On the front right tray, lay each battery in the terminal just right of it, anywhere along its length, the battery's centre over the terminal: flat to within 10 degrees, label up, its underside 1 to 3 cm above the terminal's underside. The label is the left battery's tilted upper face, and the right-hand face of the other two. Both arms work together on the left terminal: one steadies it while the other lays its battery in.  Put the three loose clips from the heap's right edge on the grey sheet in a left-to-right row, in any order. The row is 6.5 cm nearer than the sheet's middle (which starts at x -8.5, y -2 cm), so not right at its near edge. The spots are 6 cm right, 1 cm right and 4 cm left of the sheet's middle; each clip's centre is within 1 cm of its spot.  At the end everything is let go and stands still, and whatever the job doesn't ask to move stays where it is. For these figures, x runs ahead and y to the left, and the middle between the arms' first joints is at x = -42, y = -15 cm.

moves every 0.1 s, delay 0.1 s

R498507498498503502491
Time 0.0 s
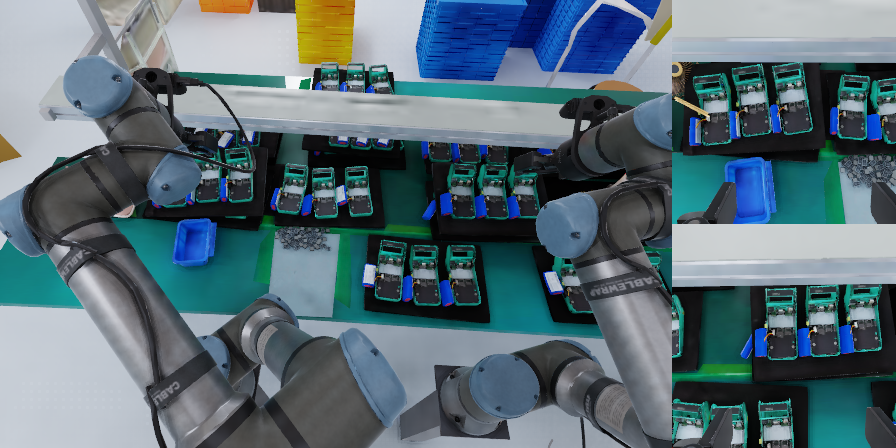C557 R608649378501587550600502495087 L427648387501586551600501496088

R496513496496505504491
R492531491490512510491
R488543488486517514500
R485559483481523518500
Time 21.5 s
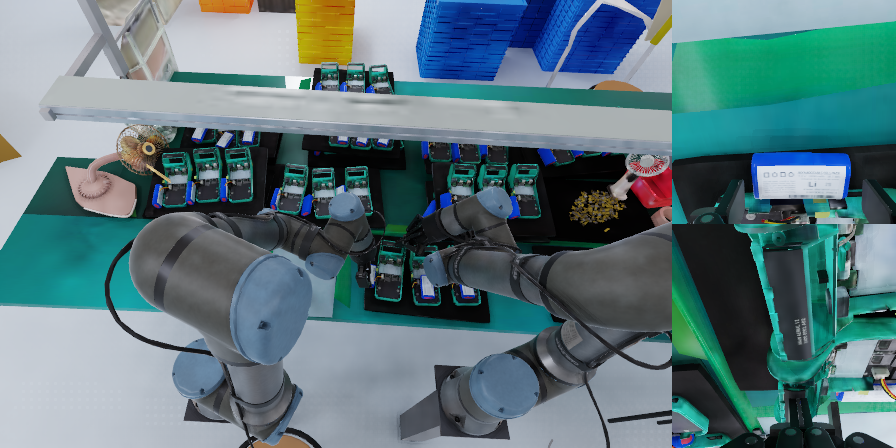C557 R550736385444582510483500402000 L531749367526597496517500599079

R501502499 L500510499
L500508499
L500506500
L500503500500500501460
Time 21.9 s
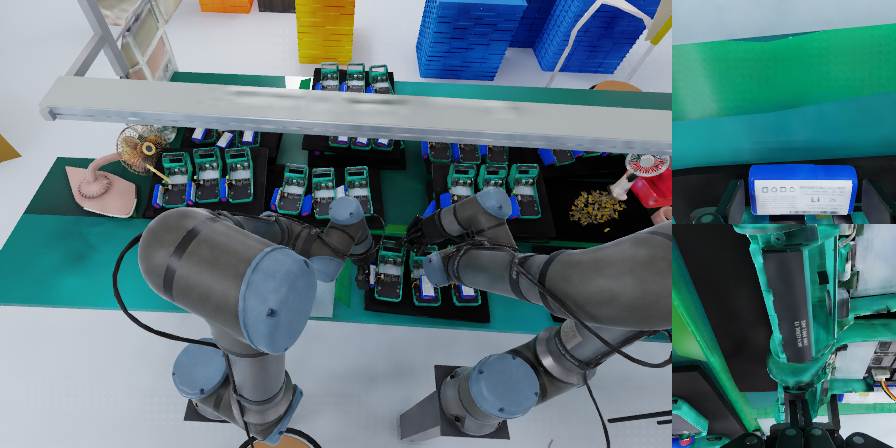C557 R550736385444582510483500402000 L531752367526597496517500599079

L499502500500500501460
L499501500500500500460
L500500500500500500467
L500500500500500500467
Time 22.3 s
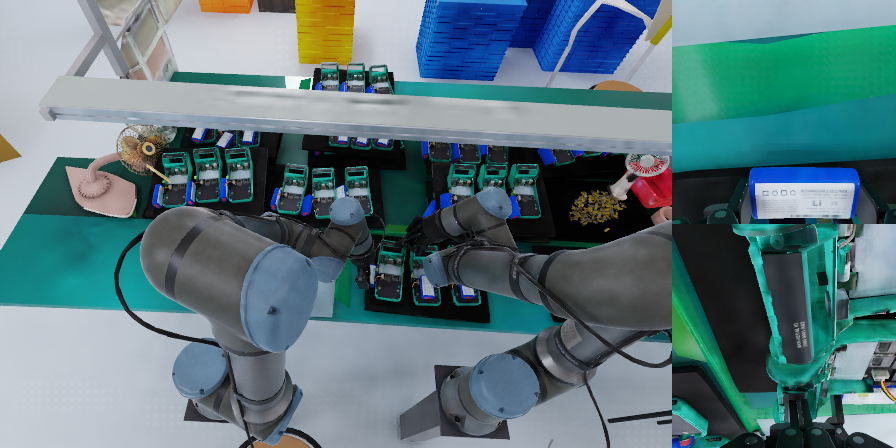C557 R550736385444582510483500402000 L530752367526597496517500599068

L500500500500500500467
hold
hold
hold
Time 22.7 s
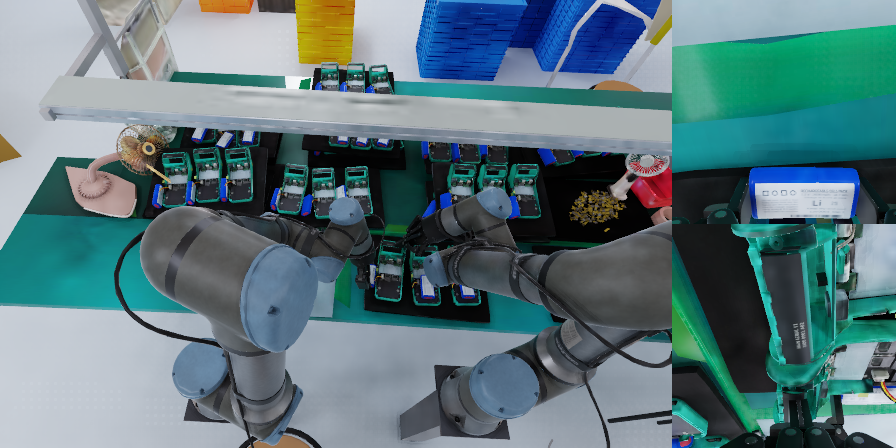C557 R550736385444582510483500402000 L530752367526597496517500599068

hold
L500496500
L500493500
L501483499
L503476500
L512474496
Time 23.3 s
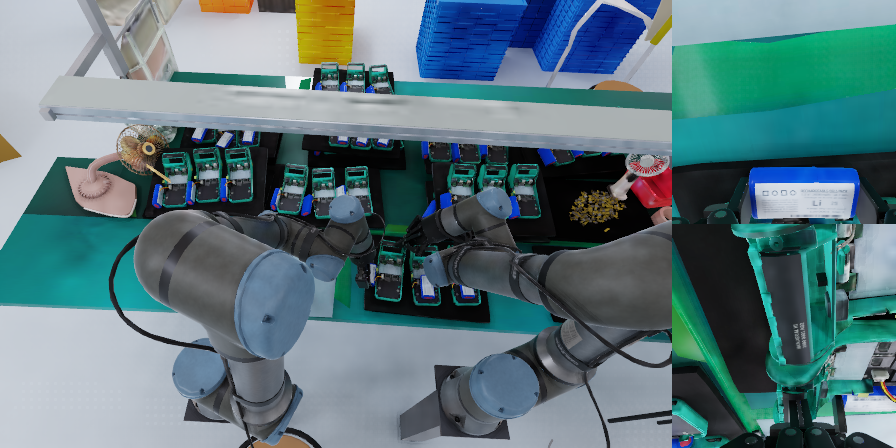C557 R550736385444582510483500402000 L531748366525597496517500599068

L520478492500500498490
L529488487
L533495486499500497490
L528500489
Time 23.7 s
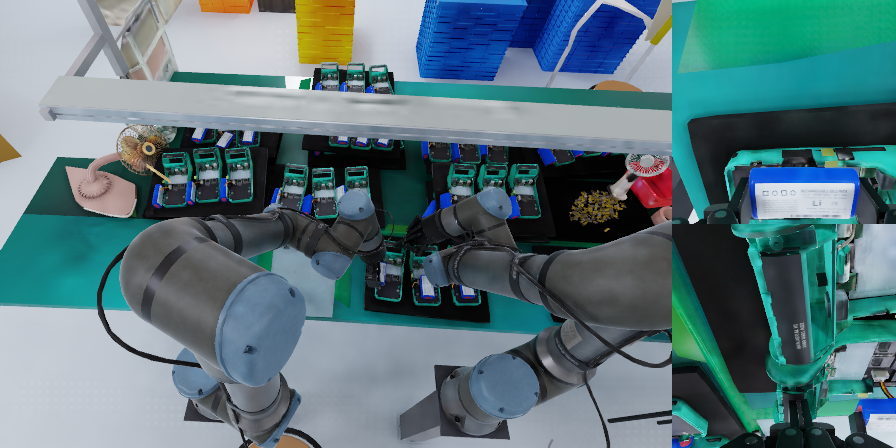C557 R550736385444582510483500402000 L541742361528596495517500599068

L520501492500499498490
L509501497
L504501499
hold
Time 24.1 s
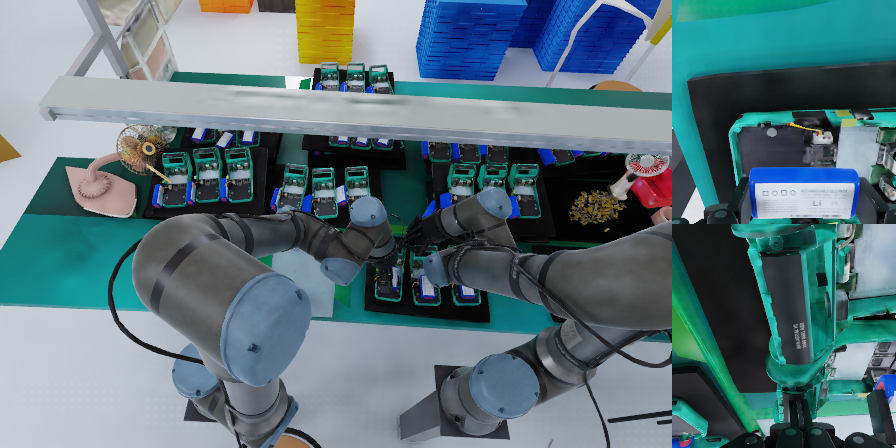C557 R550736385444582510483500402000 L545743360529596496516500599068

hold
L500501500
L500503500
L500505500
L500507500
L500507500
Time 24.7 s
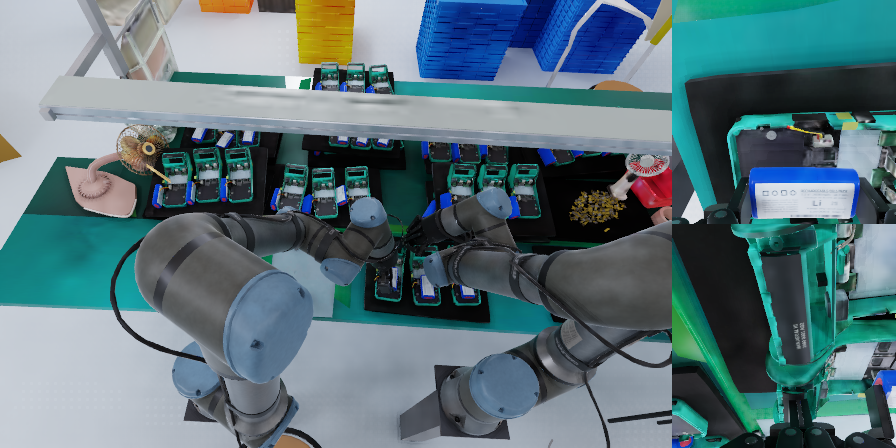C557 R550736385444582510483500402000 L545745360529596496516500599068

L500507499
L500507499499500499490
L500507500
L500506500
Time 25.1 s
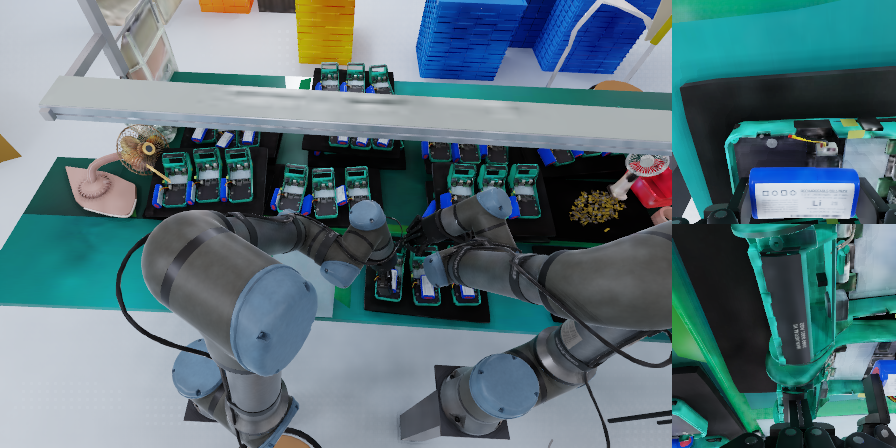C557 R550736385444582510483500402000 L545747360530595495516500599068

L500505500
L499503500500501500514
L499501500500501500511
L499500500500500500511
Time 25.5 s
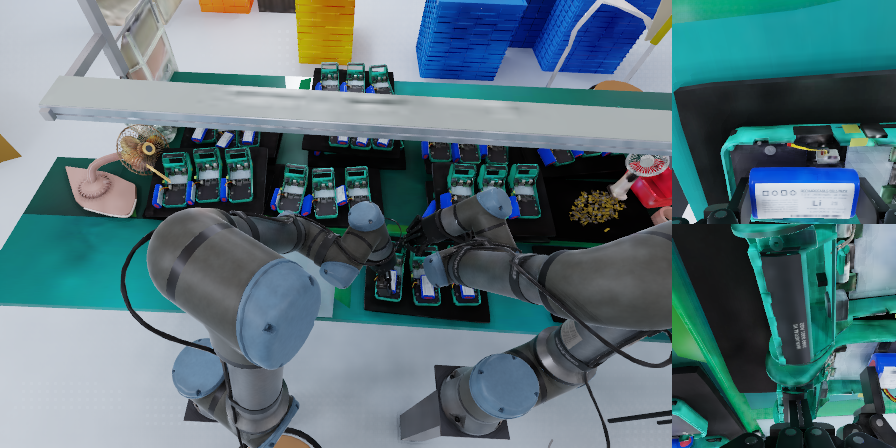C557 R550736385444582510483500402000 L544748360530595495517500599073

L500500500500500500506
hold
hold
hold
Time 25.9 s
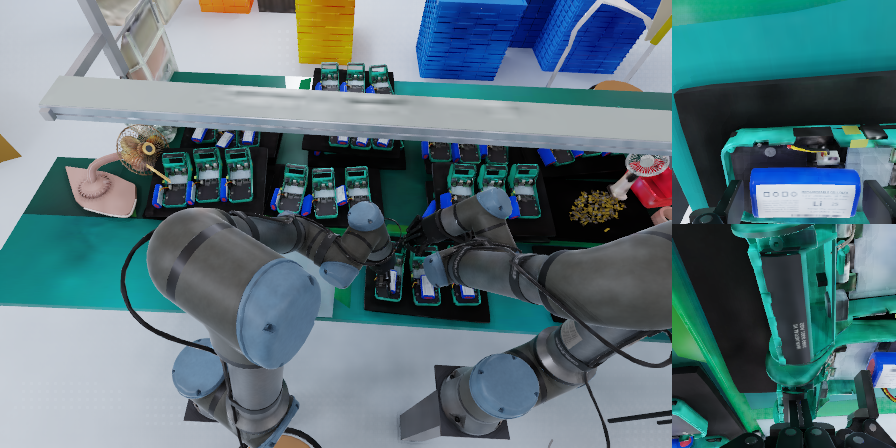C557 R550736385444582510483500402000 L544748360530595494517500599079

R501496500 L500494500
R501493500 L500489500
R508483498 L495481504501500501500
R513476495500499498500 L490478508501500502500
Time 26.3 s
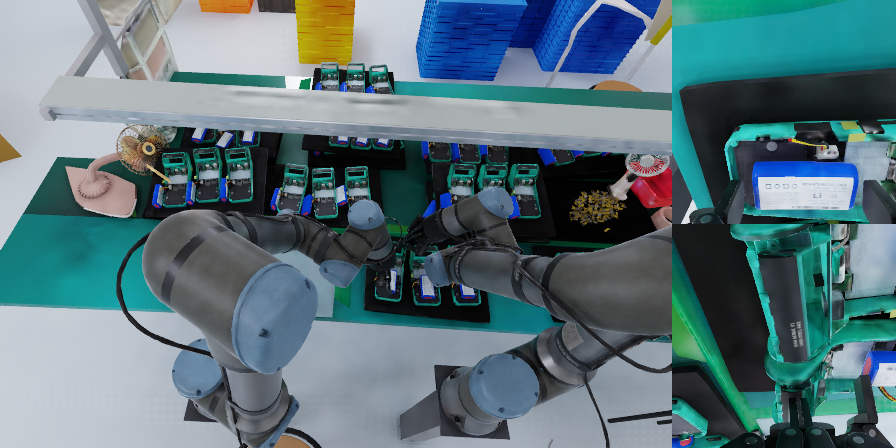C557 R551734384444582509483499402000 L544745360529595494517501599079

R527468486500498495540 L476480519501500505460
R536466479500496492540 L465486526501500508460
R549465471500495489540 L451497536502501511460
R554466468500495488540 L445503540503501512460
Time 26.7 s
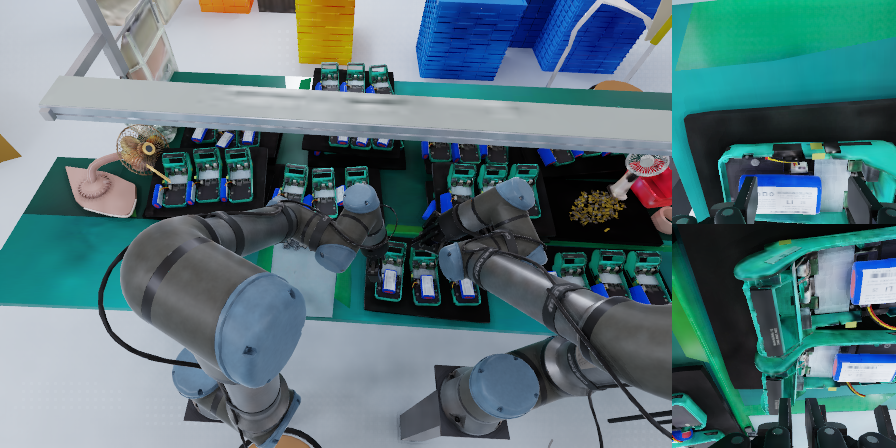C557 R564723376452587506487500401026 L532740369521598496517501599047

R558466465500495487540 L441508543503502512474
R557466465500495487540 L441509543502501512485
R552469469499495488535 L449512537501501511500
R546473472499495489522 L457513531501501509500
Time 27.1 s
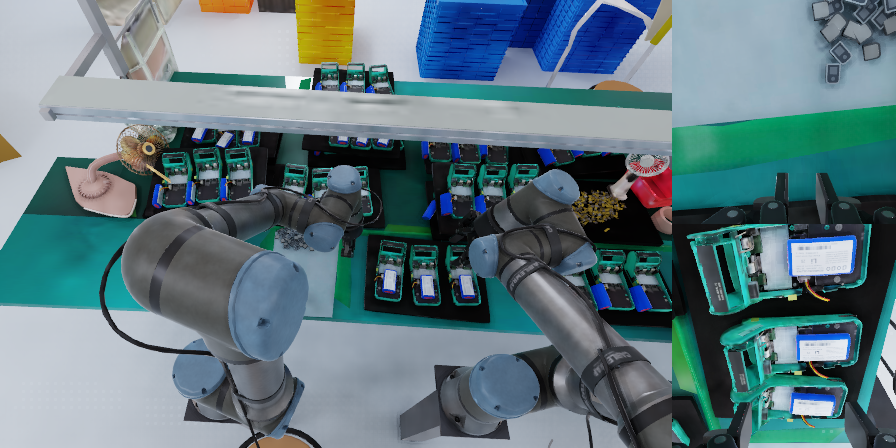C557 R585711363467594502493500400078 L511743385505600499518500598022

R532481481500497493509 L473512519501501506500
R522486487501498495500 L483510513501501503500
R509493495 L494506505
R504496499 L497503502
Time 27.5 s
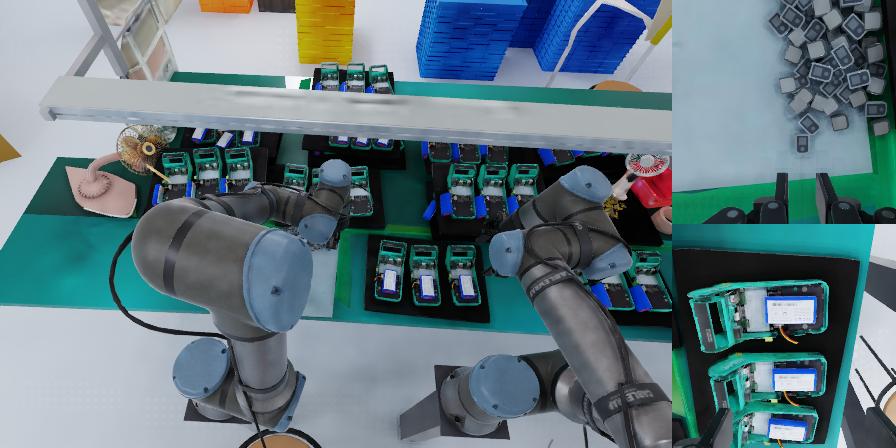C557 R594706357474597501496500400087 L504746390500600500519500598022

hold
hold
R499499501
R499499501
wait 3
L499504501
L497508501
L495514501
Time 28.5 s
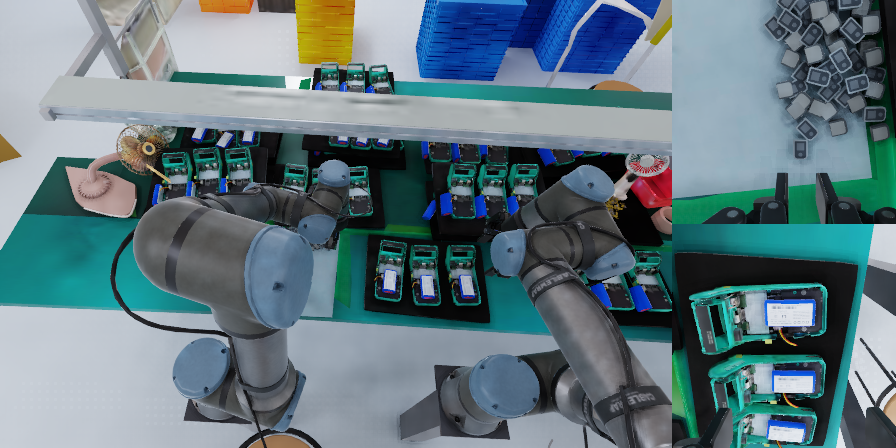C557 R594705357474597501496500400087 L503749390500600500520500598022

L494517501
L496515501
L498511501
L499506500
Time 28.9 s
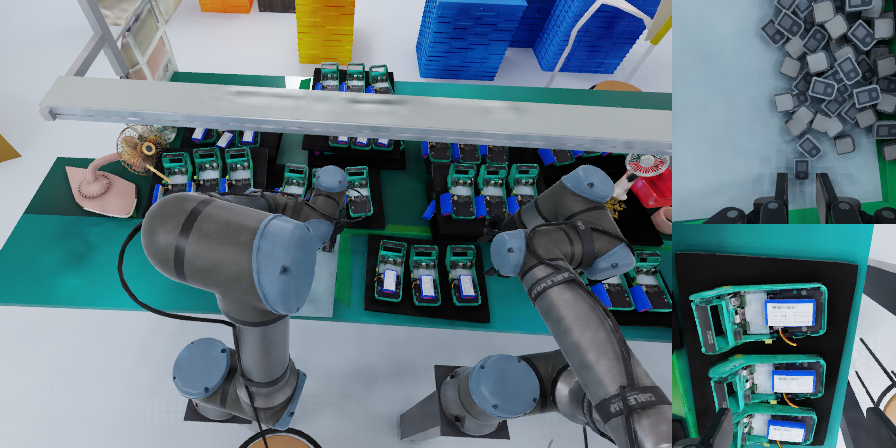C557 R594705357474597501496500400087 L502753391500600500520500598022

L499504500
L499502500500499500478
L500501500500499500478
L500500500500499500480
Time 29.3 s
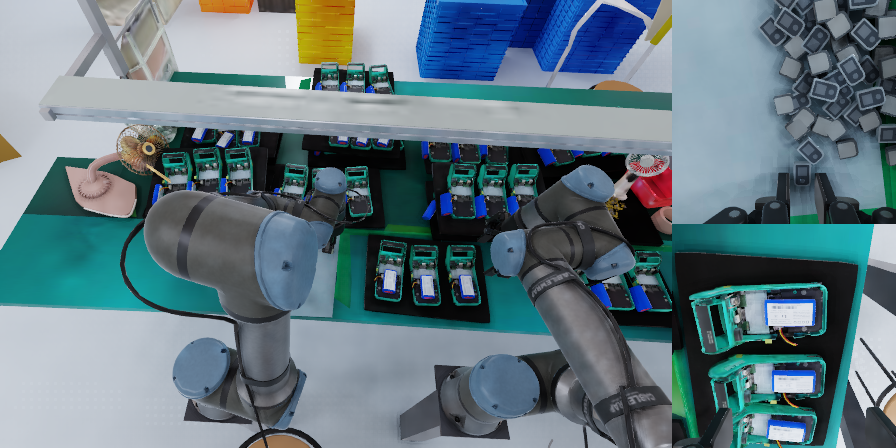C557 R594705357474597501496500400087 L502754391500600500519500598010

L500500500500500500490
L500500500500500500490
L500500500500500500490
L500497500
L500494500
L500489493
L499486487
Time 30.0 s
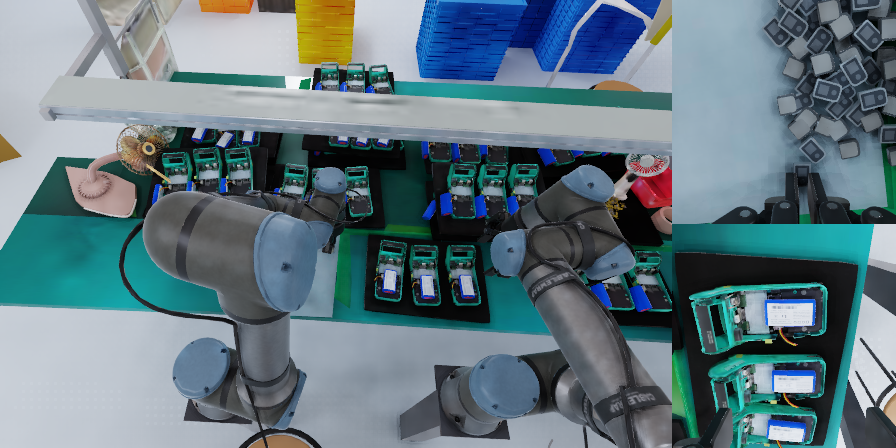C557 R594705357474597501496500400087 L502753390500600500519500598010

L498487467
L497489453
L497494436
L496497431
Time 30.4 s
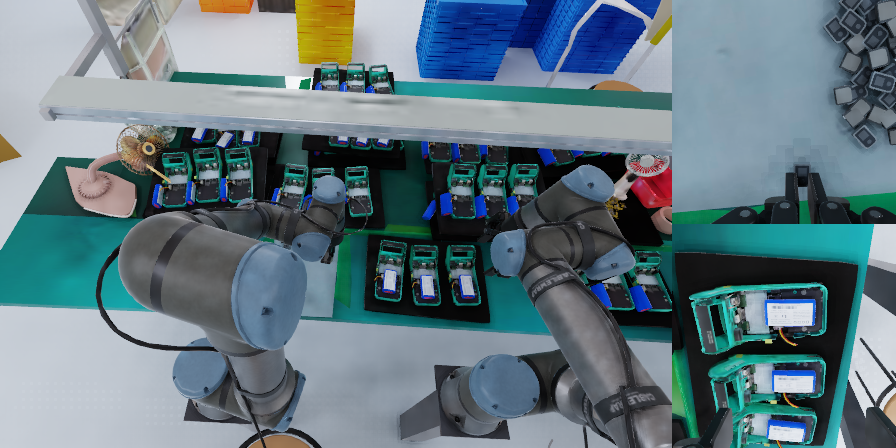C557 R594705357474597501496500400087 L500749374500600499519501598010

L496504439
L497507453
L499510474
L500510486
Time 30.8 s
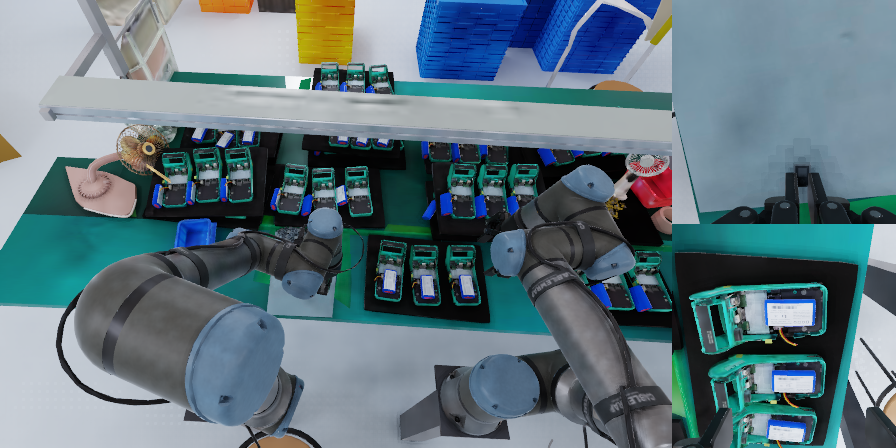C557 R594705357474597501496500400087 L499751355500600500519500598010

L500507497
L500505498
L500501500500500500515
L500501500500500500515
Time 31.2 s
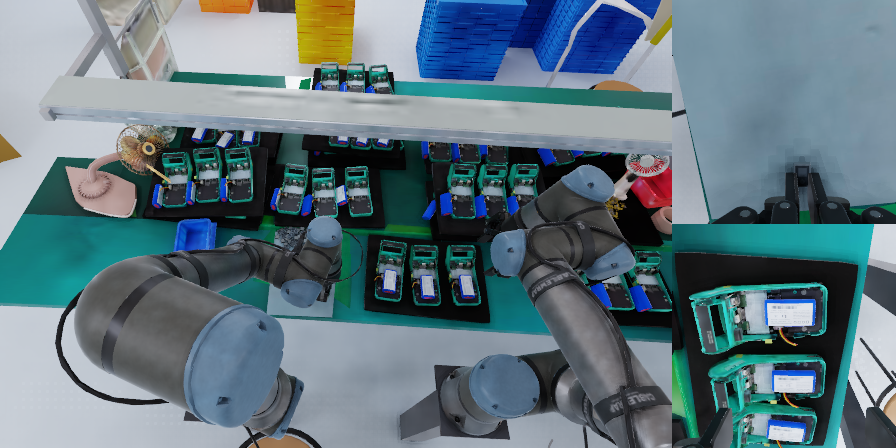C557 R594705357474597501496500400087 L499753354500600500519500598010

L500500500500500500515
L500500500500500500506
hold
hold
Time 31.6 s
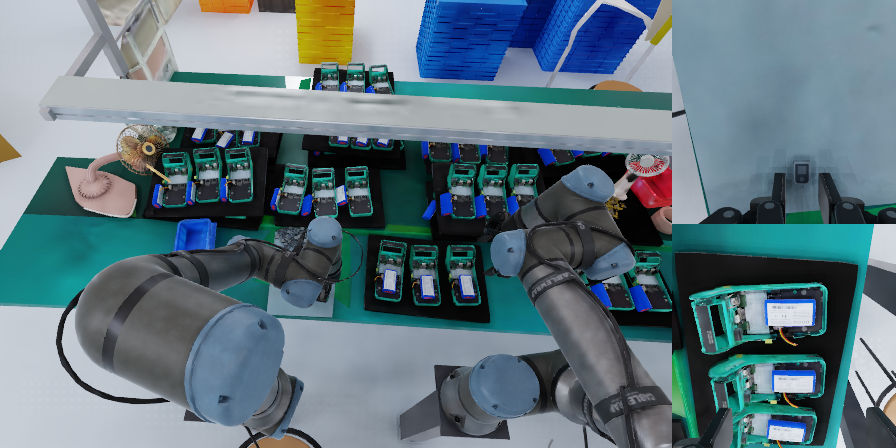C557 R594705357474597501496500400087 L499753354500600500519500598025

L500497503500502500500
L501494506500503500500
L501490521500509500500
L502488533500514500500
L502489552500522500500
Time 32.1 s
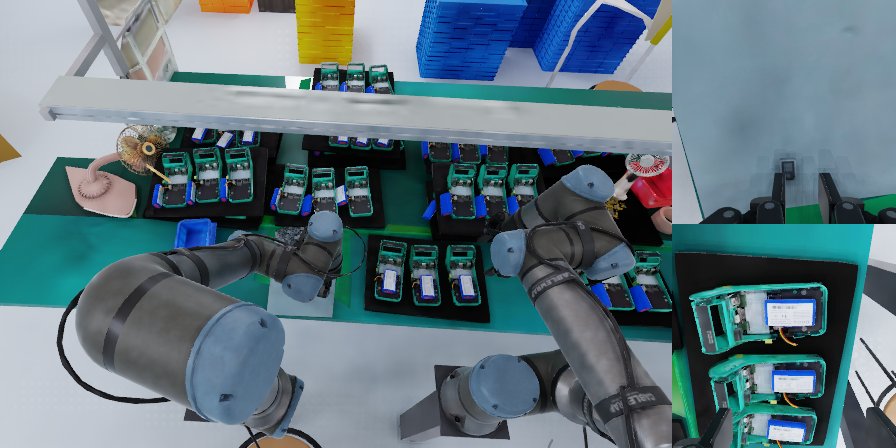C557 R594705357474597501496500400087 L499750361500600500529500596025

L503490561500527500500
L503493562500527500500
L503494556500525500500
L502497540500517500500
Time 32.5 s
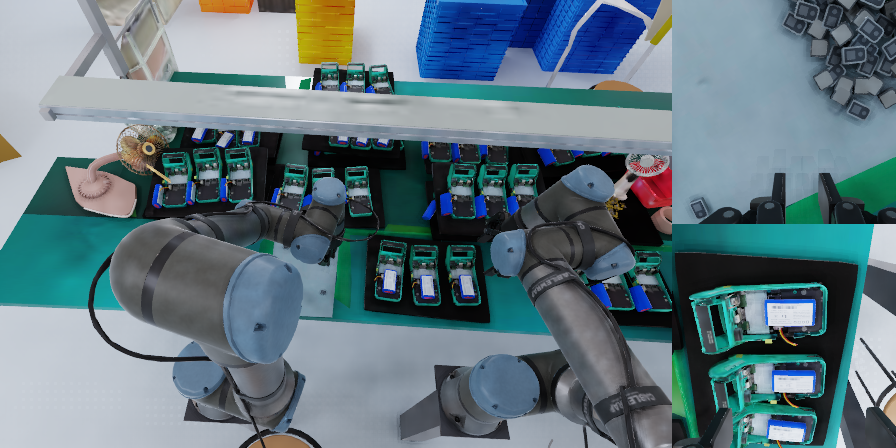C557 R594705357474597501496500400087 L501747382500600500558500581025

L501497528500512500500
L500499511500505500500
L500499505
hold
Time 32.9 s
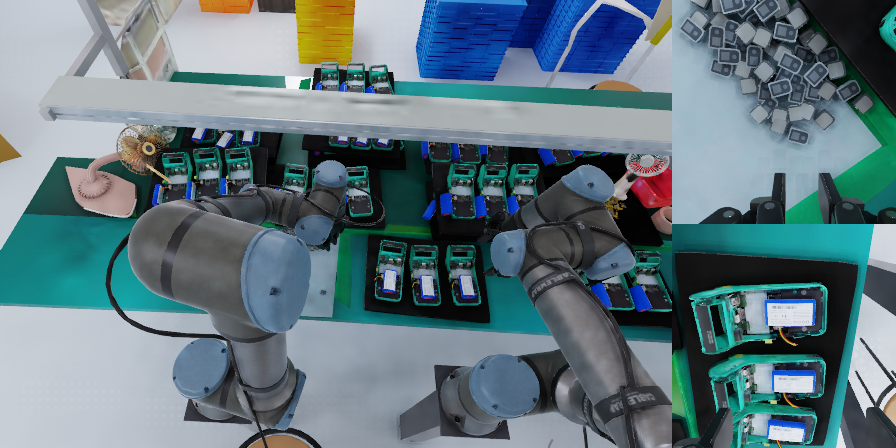C557 R594705357474597501496500400087 L501747389500600500566500575025

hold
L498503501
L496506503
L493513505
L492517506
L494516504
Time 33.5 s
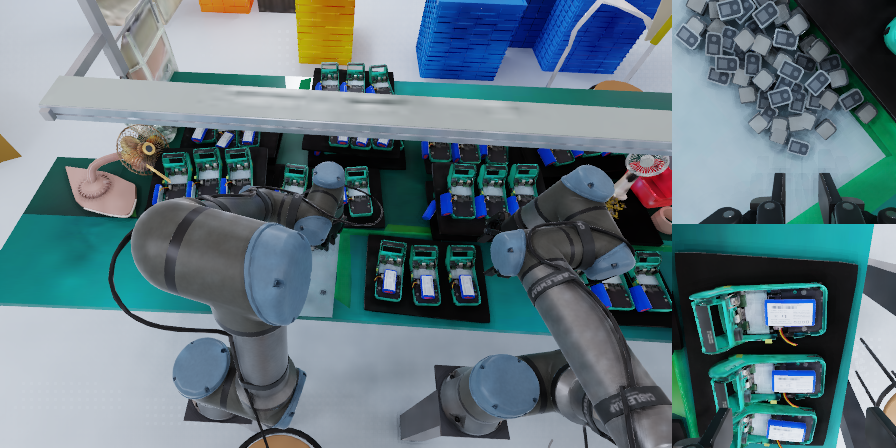C557 R594705357474597501496500400087 L499750390500600500566500575025

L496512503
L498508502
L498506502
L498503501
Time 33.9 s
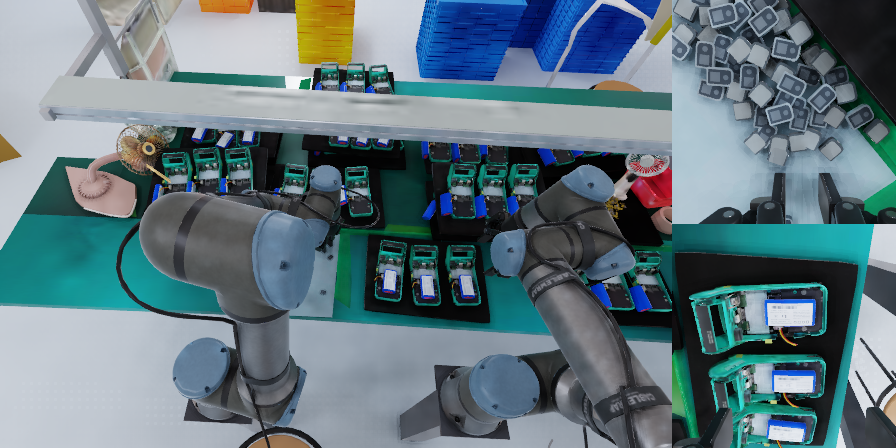C557 R594705357474597501496500400087 L498754392500600500566500575025

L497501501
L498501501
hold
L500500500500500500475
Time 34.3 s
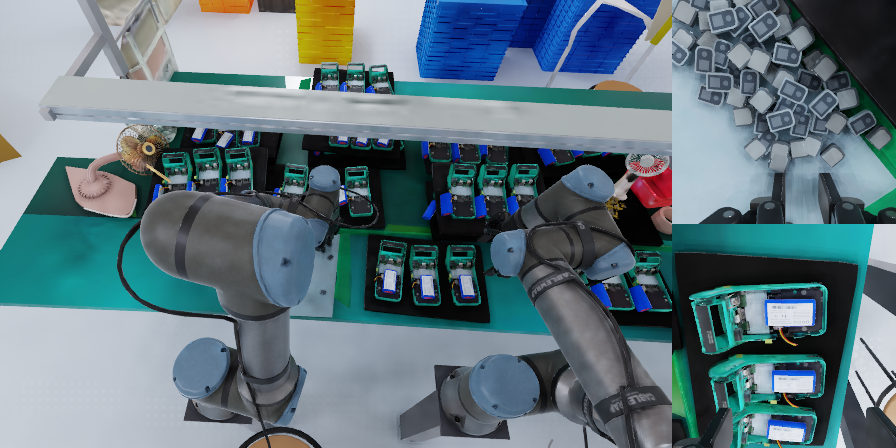C557 R594705357474597501496500400087 L497754392500600500566500575025

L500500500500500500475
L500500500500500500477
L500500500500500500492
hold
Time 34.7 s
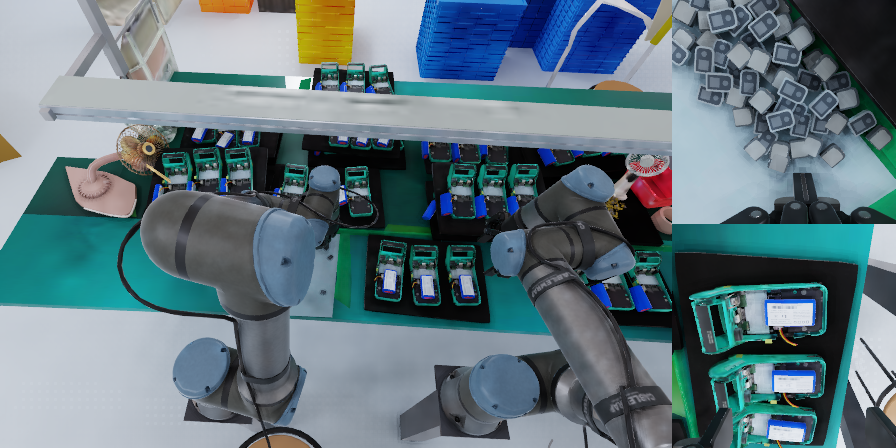C557 R594705357474597501496500400087 L497754392500600500566500575000

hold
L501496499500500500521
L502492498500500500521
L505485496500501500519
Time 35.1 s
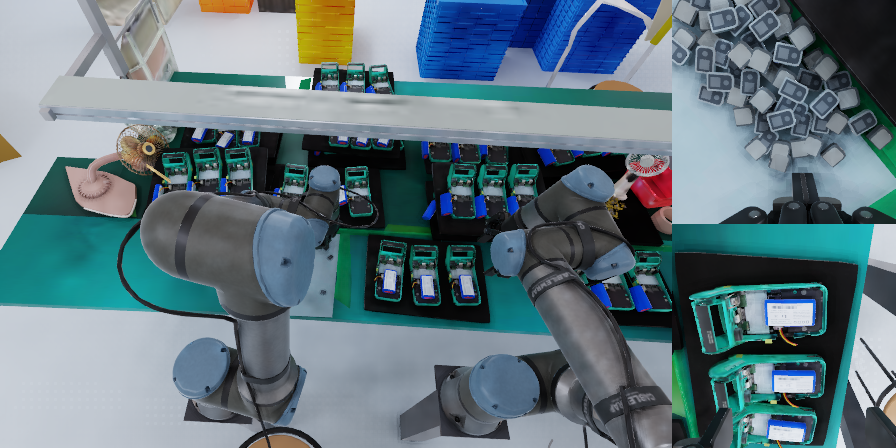C557 R594705357474597501496500400087 L498753391500600499566500575014

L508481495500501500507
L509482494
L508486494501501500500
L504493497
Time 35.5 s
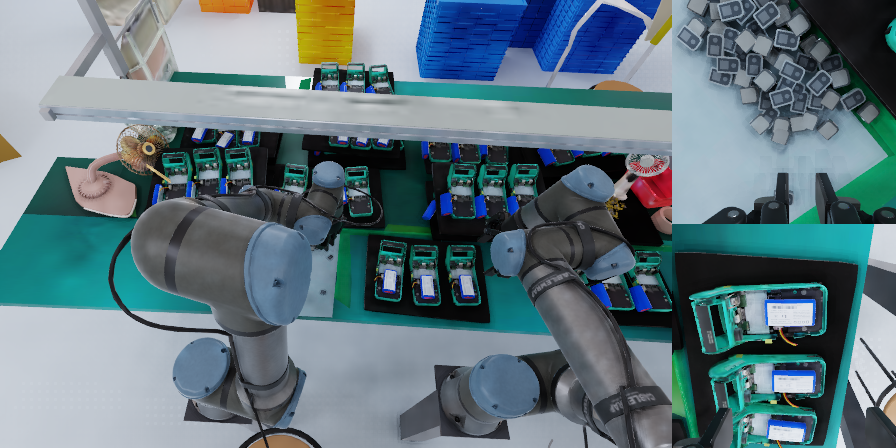C557 R594705357474597501496500400087 L500748389500600499567500574021

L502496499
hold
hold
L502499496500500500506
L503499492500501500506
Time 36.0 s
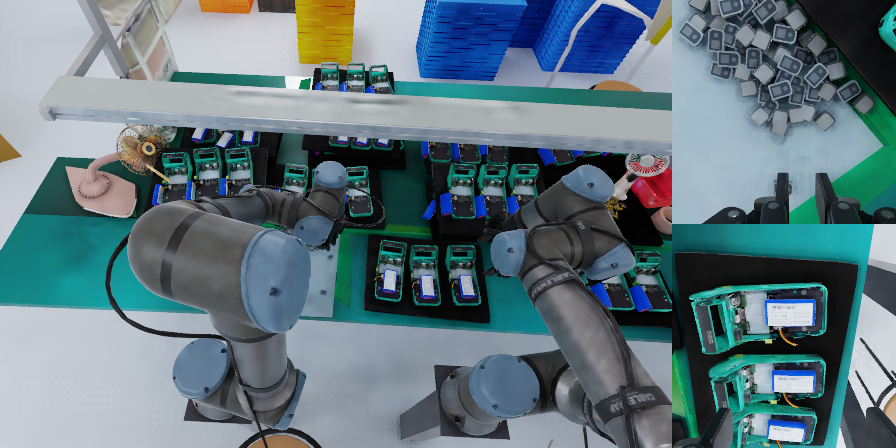C557 R594705357474597501496500400087 L501747389500600500568500574021

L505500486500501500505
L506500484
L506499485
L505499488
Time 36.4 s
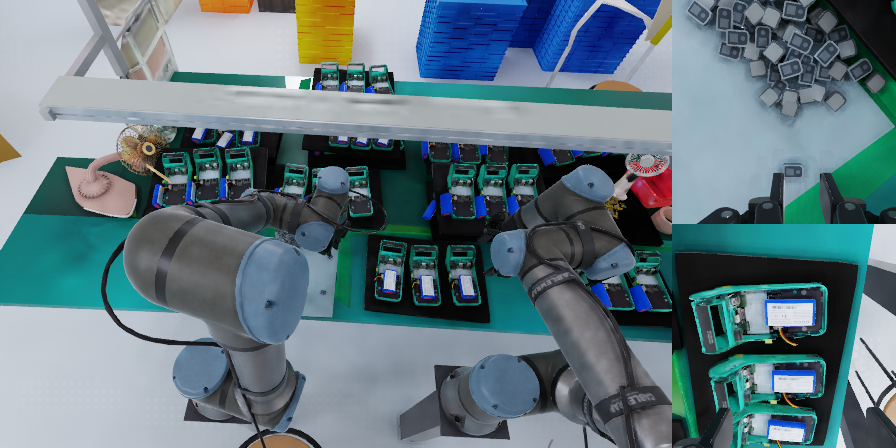C557 R594705357474597501496500400087 L503747383500600500568500573027

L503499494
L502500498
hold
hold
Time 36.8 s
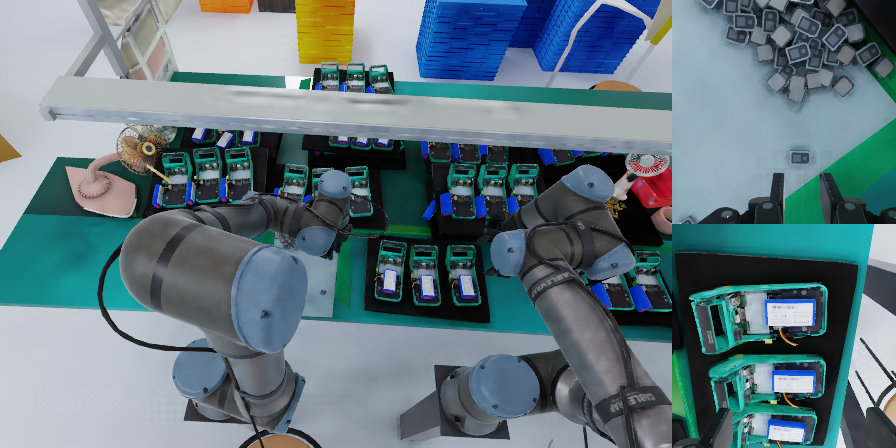C557 R594705357474597501496500400087 L503747382500600500568500573027

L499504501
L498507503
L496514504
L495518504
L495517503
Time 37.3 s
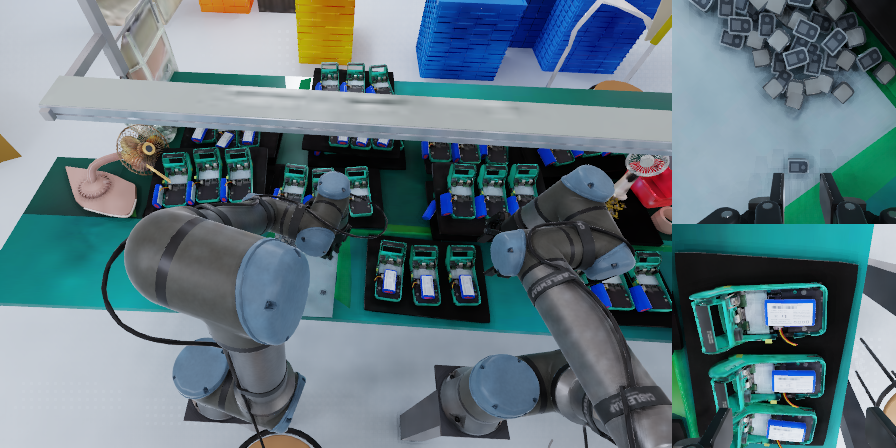C557 R594705357474597501496500400087 L502751383500600500568500573027

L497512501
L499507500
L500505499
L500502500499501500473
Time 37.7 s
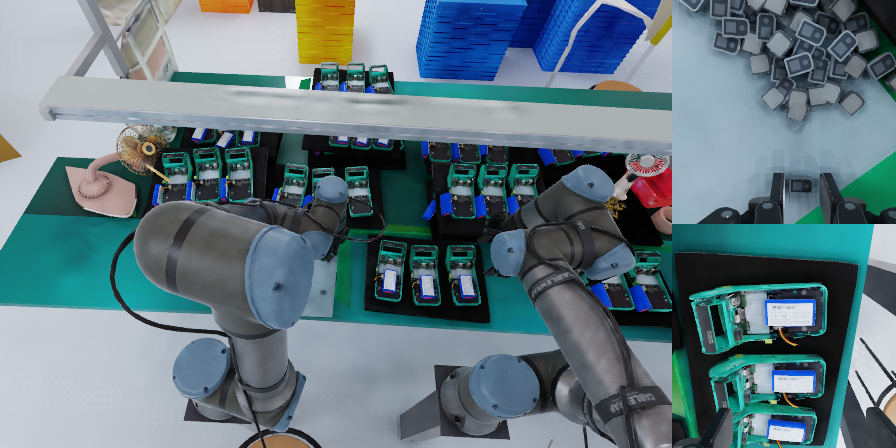C557 R594705357474597501496500400087 L502754383500600500568500573027

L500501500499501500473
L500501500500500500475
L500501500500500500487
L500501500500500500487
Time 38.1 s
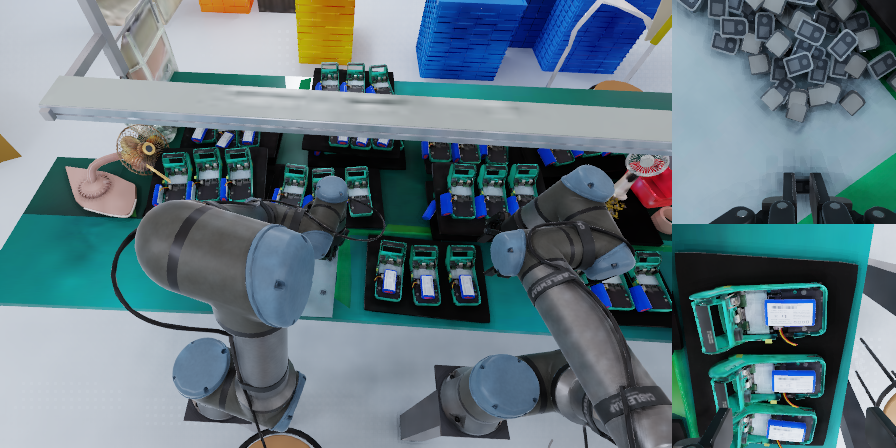C557 R594705357474597501496500400087 L501754383500600500569500573013

L500500500500500500487
L500500500
L500499499
hold
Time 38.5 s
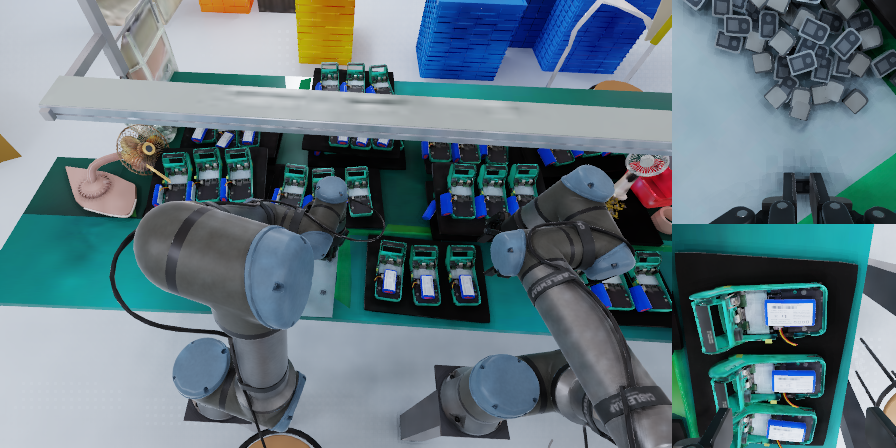C557 R594705357474597501496500400087 L501754383500600500569500573013

hold
hold
L500500499500500500514
L500500500500500500514
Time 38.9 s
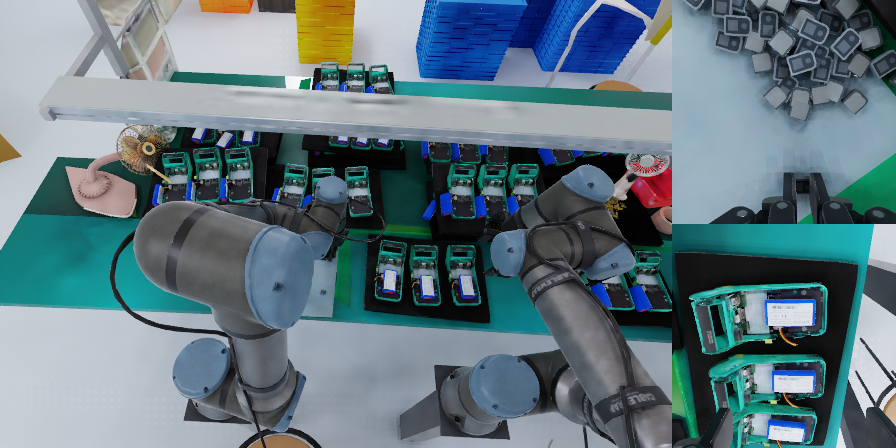C557 R594705357474597501496500400087 L501754383500600500569500573013

L500497500500500500514
L501494500500501500506
L502488499
L504484498
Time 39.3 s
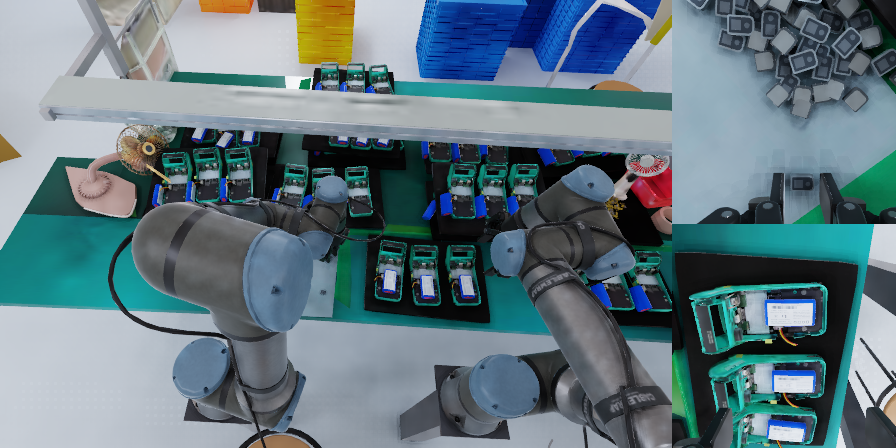C557 R594705357474597501496500400087 L502752382500600499569501572027

L505483497500501500500
L505485497
L503491499
L501496501
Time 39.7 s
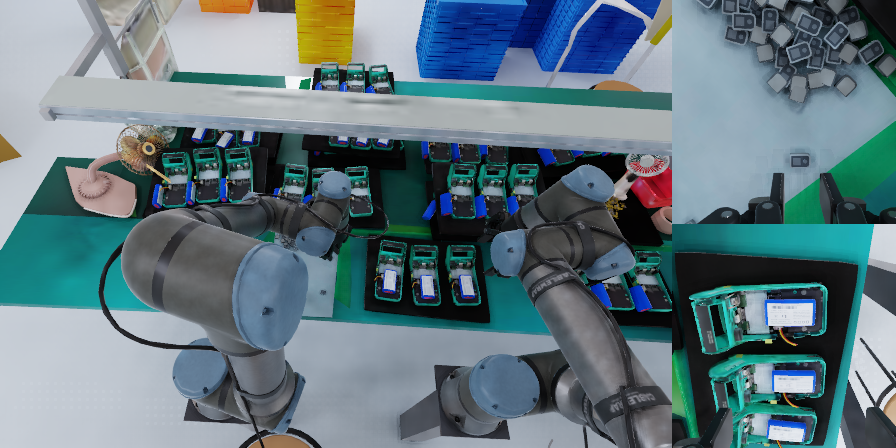C557 R594705357474597501496500400087 L503747381500600499570501572027

hold
hold
L499504502
L498508503
L496514503
